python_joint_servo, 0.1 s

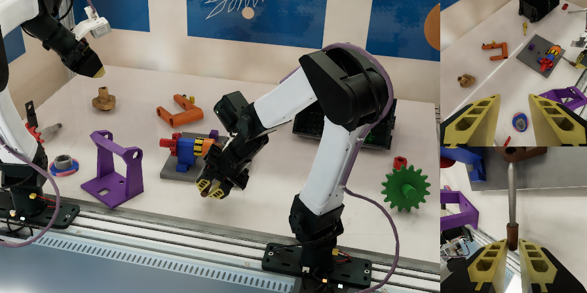R joints 51 77 32 -17 -19 54, 134 -47 40, 2 55 -83, 5 -83 -55, 15. L joints 9 68 67 -62 34 50, 270 252 230, 45 -49 -74, -74 -67 0, 40. Camera -816 -344 756, 82 23 -52, 27 -96 0
right.servo_j([0.882, 1.352, 0.561, -0.290, -0.338, 0.938])
right.gripper.move(0.015)
left.servo_j([0.156, 1.194, 1.162, -1.085, 0.595, 0.869])
left.gripper.move(0.040)

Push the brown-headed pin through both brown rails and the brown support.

right.servo_j([0.860, 1.367, 0.577, -0.301, -0.359, 0.915])
right.gripper.move(0.000)
